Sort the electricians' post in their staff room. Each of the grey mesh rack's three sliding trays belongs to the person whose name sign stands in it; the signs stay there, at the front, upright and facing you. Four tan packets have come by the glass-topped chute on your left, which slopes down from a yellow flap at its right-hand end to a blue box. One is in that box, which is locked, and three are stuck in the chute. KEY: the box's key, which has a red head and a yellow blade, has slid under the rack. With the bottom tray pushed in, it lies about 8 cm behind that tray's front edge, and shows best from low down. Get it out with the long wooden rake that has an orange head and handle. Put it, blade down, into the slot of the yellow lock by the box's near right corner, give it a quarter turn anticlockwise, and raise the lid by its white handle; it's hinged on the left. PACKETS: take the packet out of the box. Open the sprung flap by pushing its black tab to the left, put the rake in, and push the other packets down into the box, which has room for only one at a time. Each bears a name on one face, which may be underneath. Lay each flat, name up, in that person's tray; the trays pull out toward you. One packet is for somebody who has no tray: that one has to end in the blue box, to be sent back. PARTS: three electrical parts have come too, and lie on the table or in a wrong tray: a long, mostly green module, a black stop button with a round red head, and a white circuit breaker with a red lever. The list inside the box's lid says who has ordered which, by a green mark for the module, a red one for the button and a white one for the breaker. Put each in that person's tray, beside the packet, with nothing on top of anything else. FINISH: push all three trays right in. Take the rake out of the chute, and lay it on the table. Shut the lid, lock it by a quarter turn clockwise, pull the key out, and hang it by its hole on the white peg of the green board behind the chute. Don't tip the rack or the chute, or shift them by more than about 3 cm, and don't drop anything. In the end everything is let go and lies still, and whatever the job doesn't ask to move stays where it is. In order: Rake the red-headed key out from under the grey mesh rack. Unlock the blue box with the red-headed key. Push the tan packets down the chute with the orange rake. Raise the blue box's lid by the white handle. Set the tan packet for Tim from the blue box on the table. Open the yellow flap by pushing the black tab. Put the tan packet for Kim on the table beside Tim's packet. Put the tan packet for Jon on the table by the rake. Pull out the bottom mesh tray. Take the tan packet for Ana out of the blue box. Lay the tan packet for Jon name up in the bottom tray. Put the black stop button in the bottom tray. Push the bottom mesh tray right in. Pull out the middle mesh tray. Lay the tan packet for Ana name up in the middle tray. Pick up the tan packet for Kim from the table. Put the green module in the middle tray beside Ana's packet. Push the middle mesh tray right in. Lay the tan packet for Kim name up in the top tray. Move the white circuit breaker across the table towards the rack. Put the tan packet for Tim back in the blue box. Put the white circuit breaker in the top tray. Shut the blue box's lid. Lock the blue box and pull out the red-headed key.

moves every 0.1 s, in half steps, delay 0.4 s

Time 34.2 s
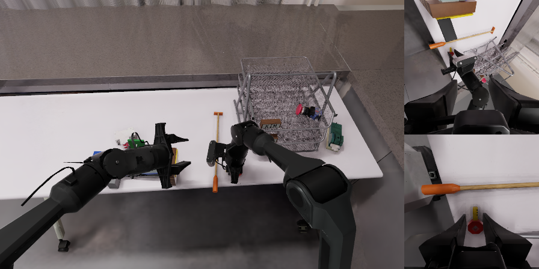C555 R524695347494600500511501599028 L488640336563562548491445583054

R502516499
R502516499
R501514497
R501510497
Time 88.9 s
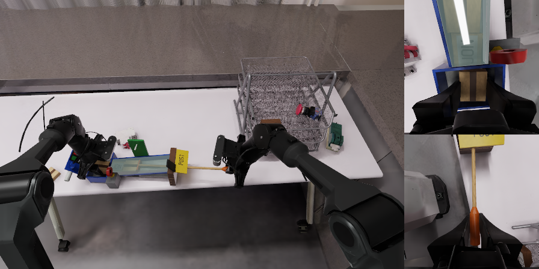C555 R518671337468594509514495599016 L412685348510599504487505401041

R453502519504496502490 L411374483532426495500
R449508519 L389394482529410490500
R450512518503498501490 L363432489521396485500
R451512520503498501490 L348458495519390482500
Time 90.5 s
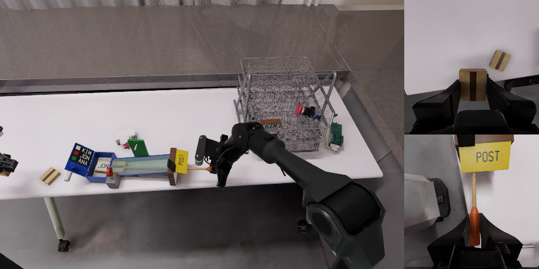C555 R505674338467594507511496599016 L346673338492598518599510490041

R500498504 L478542511505492504500
L483536510506496506500
L486530511505496504500
L485524514506496506500
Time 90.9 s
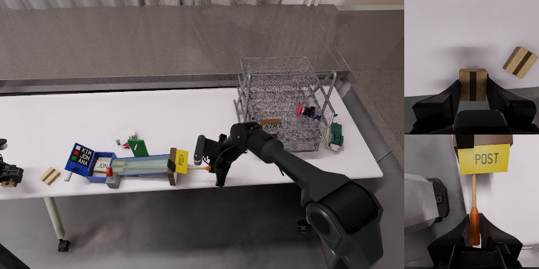C555 R505675339467594508510495599016 L342688337497599512600503499041

L487512513506496506500
L487504513508496505500
L487498510507496503500
L488498512505498504500
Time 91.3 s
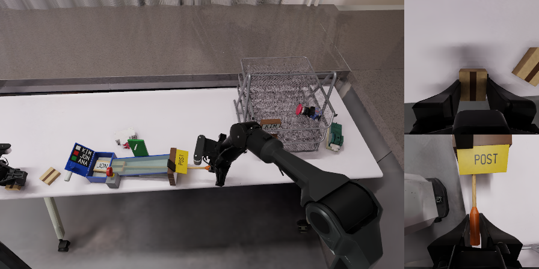C555 R505675339467594508510495599016 L341693337496599512600504499041

L488498512505498504519
L488496512505498504519
L488494512505498504511
L492494510505498504500
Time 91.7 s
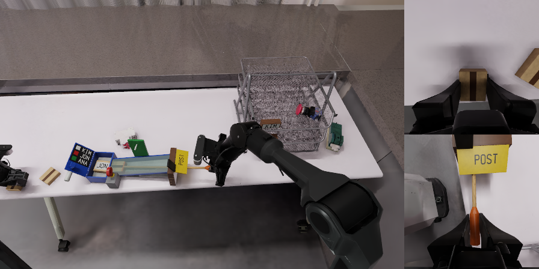C555 R505675339467594508510495599016 L341694337496599512600504500041

L494496506
L498498504
hold
hold
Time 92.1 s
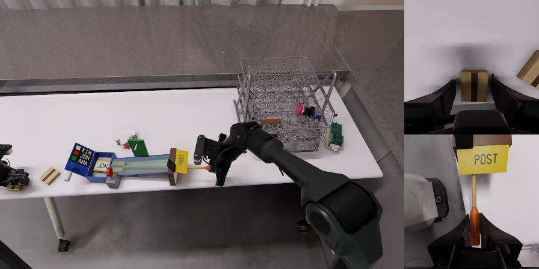C555 R505675339467594508510495599016 L340694338494599514600506500059

hold
hold
L506472494499500498500
L513444490498502497500
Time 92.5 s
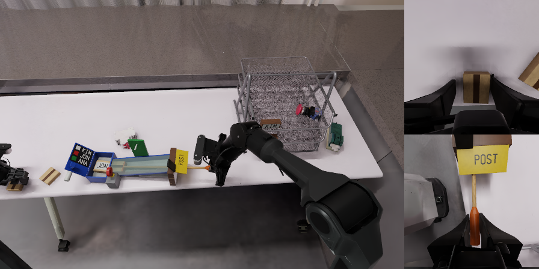C555 R505674339467594508510495599016 L339694339494599515600506501059

L539408500501518502500
L564380513505534509500
L589374521509550515500
L611382522509562518500
L629406521506574518500
L639424522504582519500
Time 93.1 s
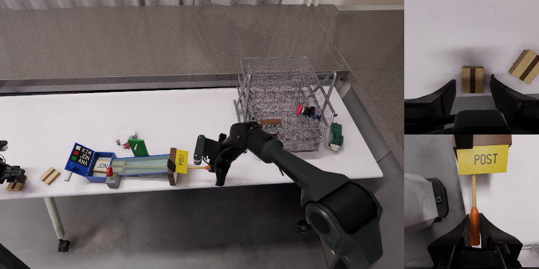C555 R505674339467594508510495599016 L343682339493598516600508496059

L651450522501594518500
L656470523499600517500
L659496521495606515500
L658516520492608514500
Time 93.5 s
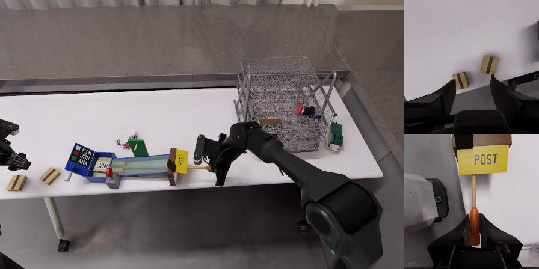C555 R505674339467594508510495599016 L362663343490596526590519461059

L643550517486600508500
L626576516481590507500
L598592512479572503500
L580600506477560500500
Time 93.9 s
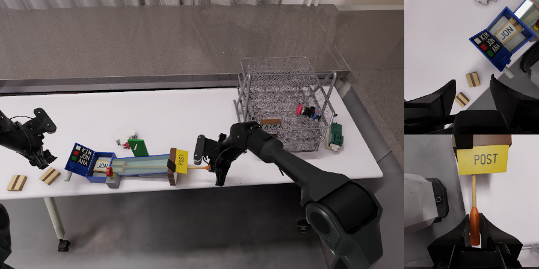C555 R505674339467594508510495599016 L387659347498596529552526419059

L558590500480546498500
L550578498483536499500
L532554495487522498500
L519536493490514499500
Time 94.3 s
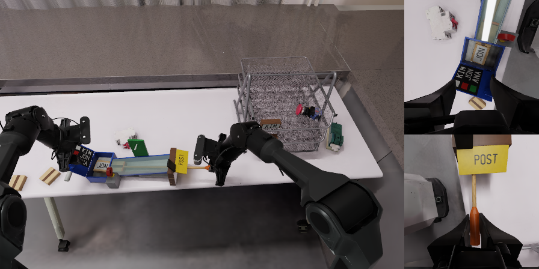C555 R505674339467594508510495599016 L405669350506598521511520403059

L509524492492506498500
L508520493492504498500
L507520491492504498500
L507520491492504498500
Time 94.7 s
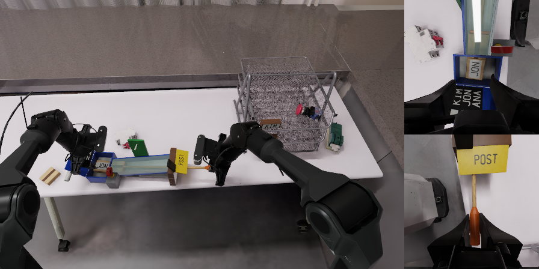C555 R505674339467594508510495599016 L410676351509598515497515401059

L506514494495504499500
L505508497
L503504498
hold
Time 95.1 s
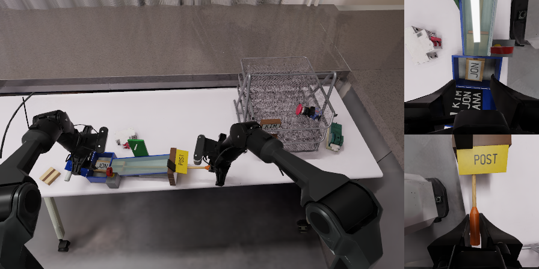C555 R505674339467594508510495599016 L410677350509599514497514401059

hold
hold
hold
L503518501490506499500
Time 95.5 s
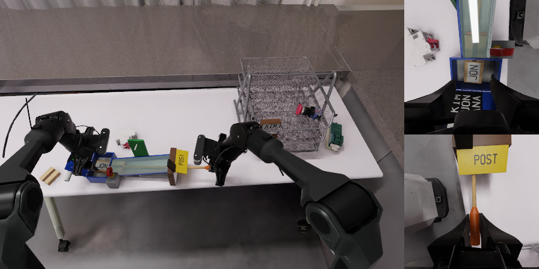C555 R505674339467594508510495599016 L411678350509599513496513401059

L507538503480512498500
L507552503481512500500
L504558500484510500500
L500550500492506502500
L497540502
L494522506
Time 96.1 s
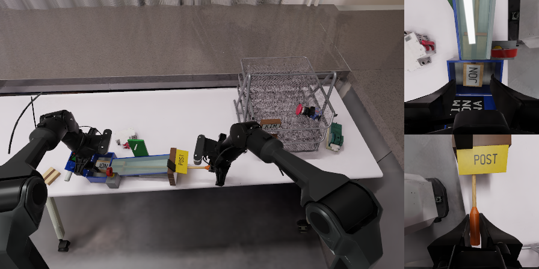C555 R505674339467594508510495599016 L412684351511599504492505400059

L494508501
L494506501
L494504501
L495504503
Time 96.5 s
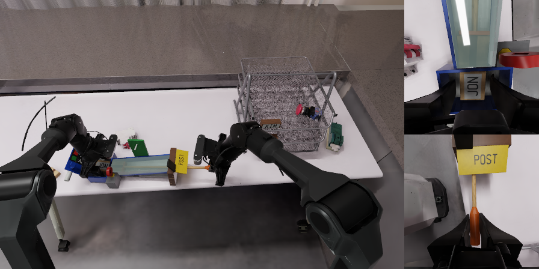C555 R505674339467594508510495599016 L413691350512599500490501401059

L494504501
L496504500503502501494
L497502502503500501494
L497500499501500502488
L497498499500498500488
L498498497500500500488
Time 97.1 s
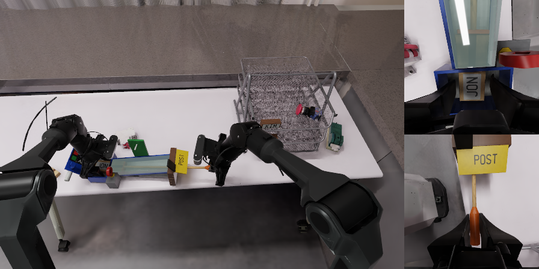C555 R505674339467594508510495599016 L412691351511599500489501401057

L500498496499500498488
L501498497499500498488
L501498497499500498488
L501498497499500498494
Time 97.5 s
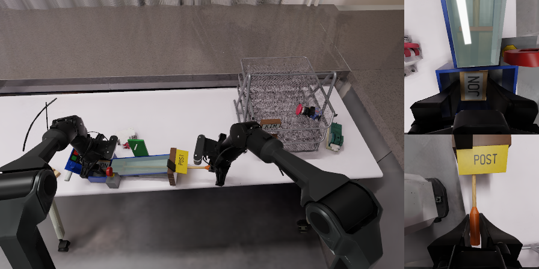C555 R505674339467594508510495599016 L412692351510599502488503401042

L502498496499500498494
L502498496499500498494
L502498496499500498504
hold
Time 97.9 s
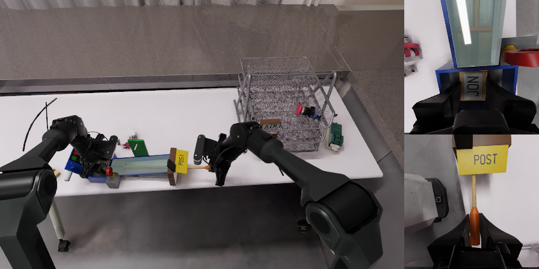C555 R505674339467594508510495599016 L412692351510599502488503401041

hold
hold
hold
hold
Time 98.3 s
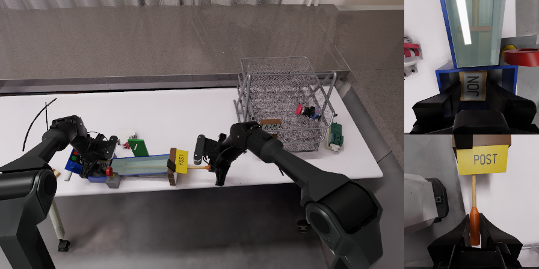C555 R505674339467594508510495599016 L412692351511599502488503401041

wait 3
L498486489496498500500
L497472476493498500500
L499442470505498501500
L500418469520496502500
L504414449523492503500
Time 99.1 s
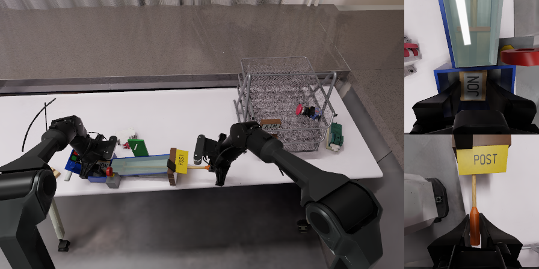C555 R505674339467594508510495599015 L412691350511599501489502401041

L503422435520486502500
R500498500 L501432432517482501500
R499496503 L500436437517480501500
R484498508 L497442455517482501500
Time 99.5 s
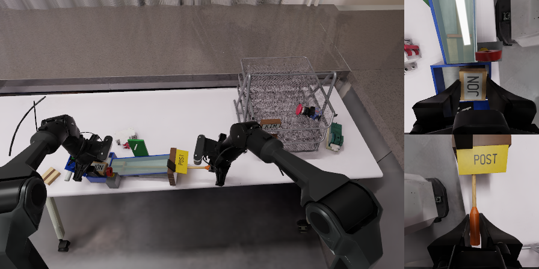C555 R505674339467594508510495599016 L412679343511599505490506401041

R467500511501500502490 L497450467516484500500
R455504511 L495470491512490500500
R451506508501498502490 L496488505507494500500
R453508507 L495502515
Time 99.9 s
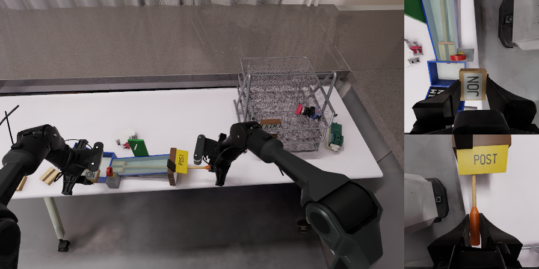C555 R504674340467594508510495599016 L413667330510599514497515401041

R456508505 L496508516
R463510501 L496508516
R470510497500500500490 L495508515
R480504498 L495508515
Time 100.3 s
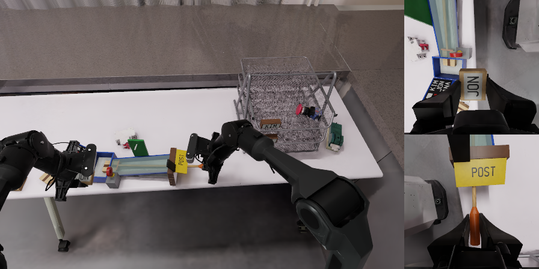C555 R498676341467594508509495599016 L413662327509598519500519402041

R488502500 L497508514
R494500501 L497508514
R494500501 L497504511
R494500501 L498500508
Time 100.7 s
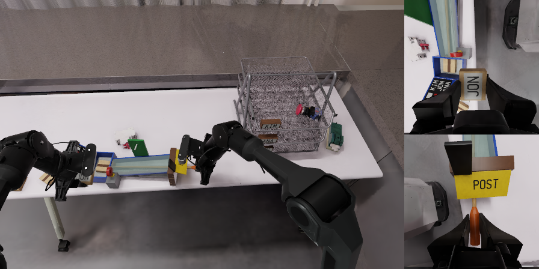C555 R493678341467594507510496599016 L413662327509598519501519402041

R496500500 L499498505
R496500500 L499498503
hold
hold
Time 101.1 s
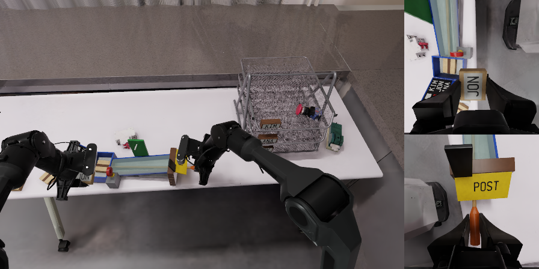C555 R493678341467594507510496599016 L413663328509598519502519402041

hold
hold
hold
R530502491498500497490
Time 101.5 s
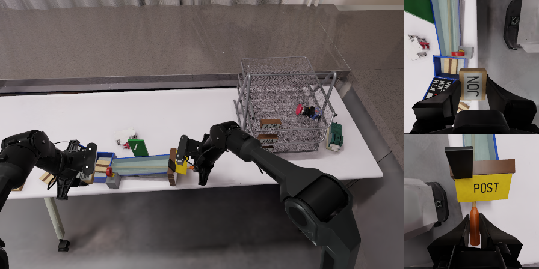C555 R492678341467594508510495599016 L413663328509598520502520402041

R560504480495500496490
R582498477495502496490
R596494478493502497490
R602490476493504497490
R604488475493504497490
R604486468495506499490
R604488464495506499490
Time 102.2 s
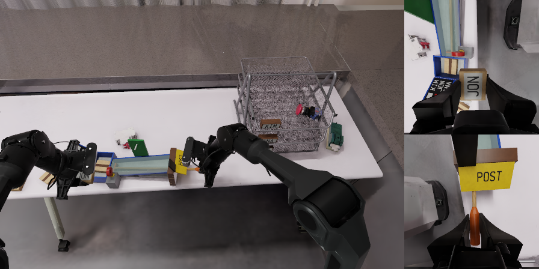C555 R500676339467594508510495599016 L413663328509598520502520402041

R600494457494508501490
R592502452493510504490
R587506450492510507490
R582506454495512508490
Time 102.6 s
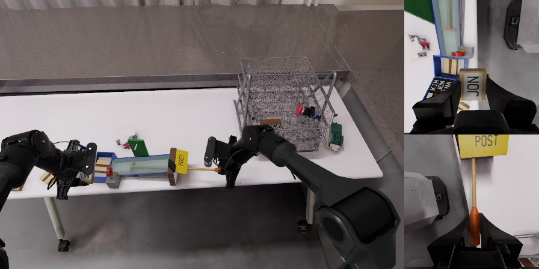C555 R516673336468594509514495599016 L413663328509598520502520402041

R578506456496512509490
R574506456496512509490
R565508457496512509490
R557508455496512509490
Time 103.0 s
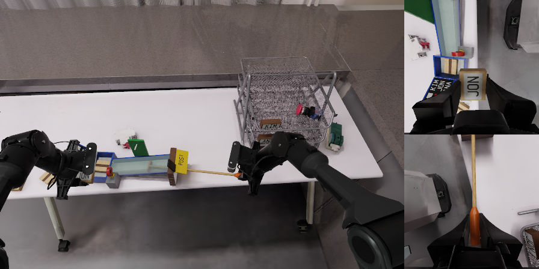C555 R531672330466594511520496598016 L413663328509598520502520402041

R551508456494514510490
R549510457494514510490
R548510460493512509490
R549508461493510509490
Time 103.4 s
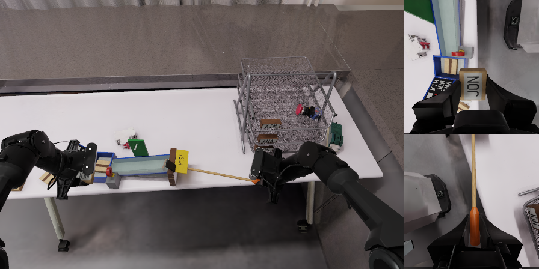C555 R542671325464592516527493596016 L413663328509598520502520402041

R552510462495510508490
R554512461493508509490
R541514471494516510490
R526516482497522514490
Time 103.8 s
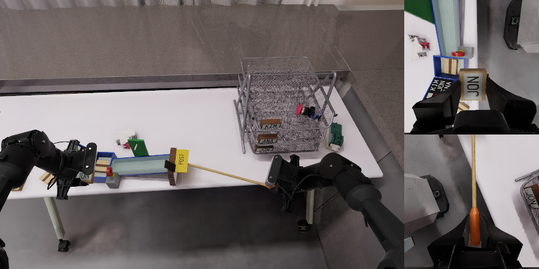C555 R552670321465591523533489594016 L413663328509598520502520402041

R472524512493530523490
R429530540490538529490
R400530567488538530490
R392532573485536530490
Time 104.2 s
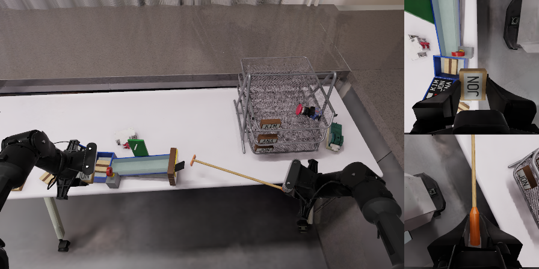C555 R561669318467590529540486590016 L413663328509598520502520402041

R393530582487524524490
R395526586490516518490
R397526585492508514490
R399526584494504510490
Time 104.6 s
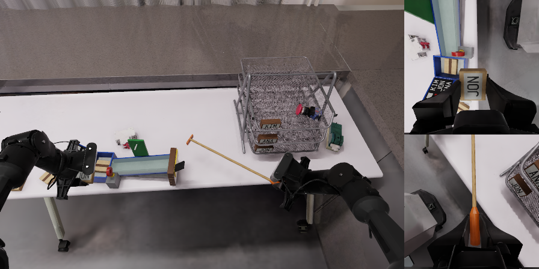C555 R548670328462585536555490583016 L413663328509598520502520402041

R400526583495502508490
R400524583495502508490
R403522583496502505490
R405520582498502504490
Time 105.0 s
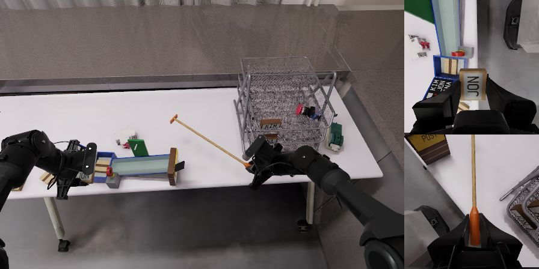C555 R530672343457582537559494581016 L413663328509598520502520402041

R406518584499500503490
R409514585502500503490
R412516578
R415518569499500503490
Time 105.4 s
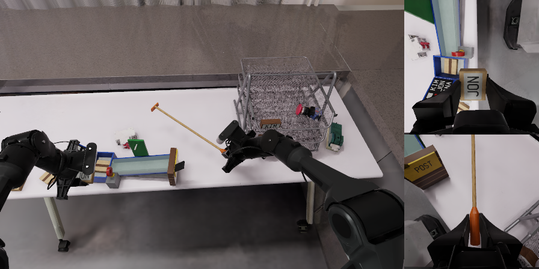C555 R512674357454581537558496581016 L413663328509598520502520402041

R435540551493500500490
R452560536490500494490
R479574515488500491490
R500580500489502490490
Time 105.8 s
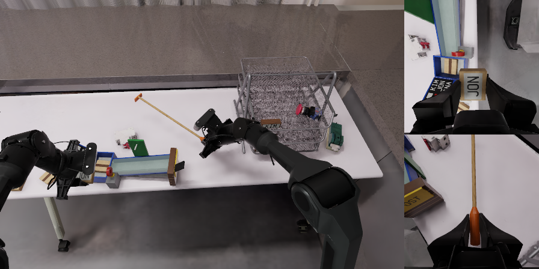C555 R495678371453580537557496582016 L413663328509598520502520402041

R509558499493502492490
R509538504
R510512508
R510504508
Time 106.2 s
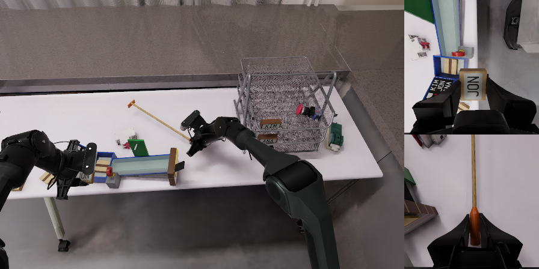C555 R489692373456585530557501582016 L413663328509598520502520402041

R510504506
R509504504
R509504504
R508504502
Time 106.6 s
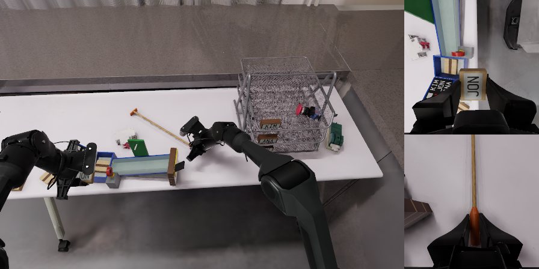C555 R489695373457585529557500582016 L413663328509598520502520402041

R507504500
R506504499
R506504499
R506504499
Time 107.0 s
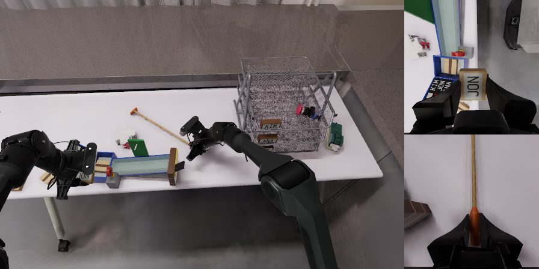C555 R489695373457585530557500582016 L413663328509598520502520402041

R504504500
R504504500
R504504500
R504502500
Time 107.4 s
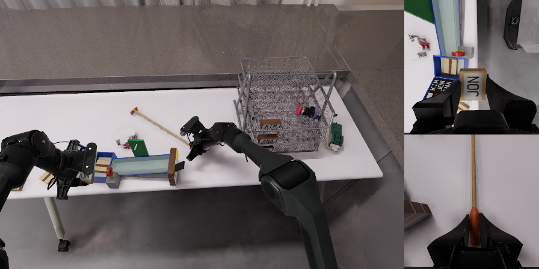C555 R489695373457585530557500582016 L413663328509598520502520402041

R504504500
R504504500
R504502500
R504502500
R503502498
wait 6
R502502499499500498527
R499502498499500498527
R497498499500500500520
R488496496
R486496497
R489496497
R491496496
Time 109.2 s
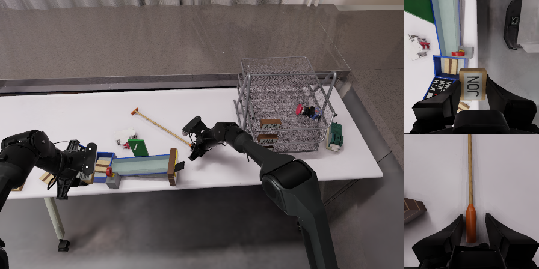C555 R491696374458585530558500581041 L413663328509598520502520402041

R491498496
R492498498
R492498498
R496498500
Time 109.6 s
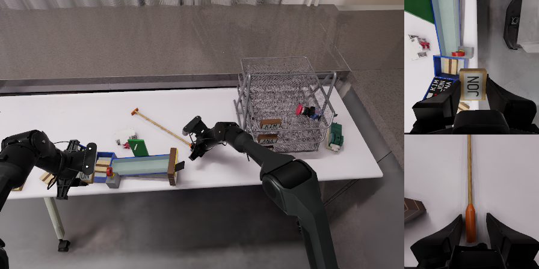C555 R491696374458586530558499581041 L413663328509598520502520402041

hold
hold
hold
hold
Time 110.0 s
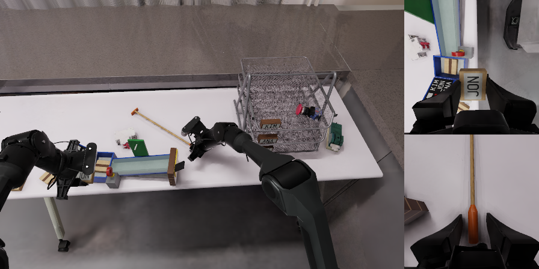C555 R490696373458586530557500582041 L413663328509598520502520402041

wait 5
R507466496 L509456507513494499500
R515434491 L517414513527488498500
R528398488505498497500 L529368510543480493500
R539362491514496492500 L543344505549478489500
R556342499530494484500 L573350505545486482500
R572340504540492476500 L600364512538494477500
R586348504541498475500 L633416528520508474500
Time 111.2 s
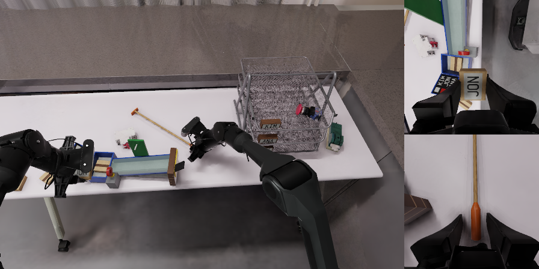C555 R491692371458587527556501583041 L414652330507595532506531405041

R596354501540502476500 L651460538505516474500
R615374497531526489500 L662496538494522478500
R632390496523546500500 L667516533488524479500
R640418493512570521500 L668524521486522480500
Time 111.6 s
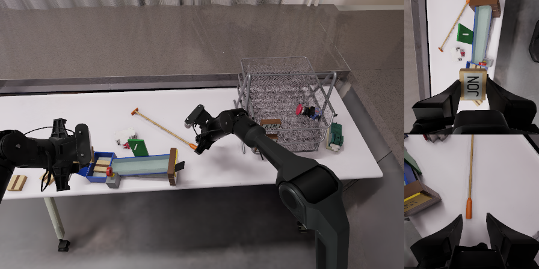C555 R500669370466586539551482584041 L428631330514585551513550414041

R641438495507586535500 L669524511485522483500
R630462492503594547500 L669522499485522483500
R620476491501596553500 L670520492486520485500
R609488488502594557500 L667530491486516488500
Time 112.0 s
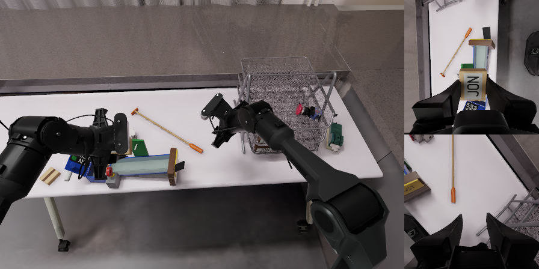C555 R518653367477583552566474571041 L454633334530586542504543410041

R606496486501594560500 L665538495485512490500
R602500483503594559500 L645562516485504498500
R597504479503594559500 L625580535485496502500
R591508473504594561500 L588602557488488507500
